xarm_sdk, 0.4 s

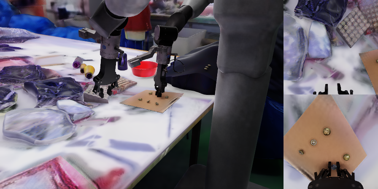R 319 -3 15, 7 8 -99, 76 -65 0, 13. L 366 287 112, 23 -6 -97, -26 -96 0, 25. Camera -162 906 442, 49 -78 -39, -85 -53 0
right.set_servo_cartesian([318.8, -3.3, 14.9, -179.9, -6.1, 49.5])
right.set_gripper_position(158)
left.set_servo_cartesian([366.5, 287.3, 112.2, 179.9, -13.7, -15.3])
left.set_gripper_position(307)

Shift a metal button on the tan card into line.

right.set_servo_cartesian([319.7, -2.7, 14.7, -179.9, -6.1, 49.5])
right.set_gripper_position(316)
left.set_servo_cartesian([366.3, 287.3, 111.9, 179.8, -13.7, -15.4])
left.set_gripper_position(309)
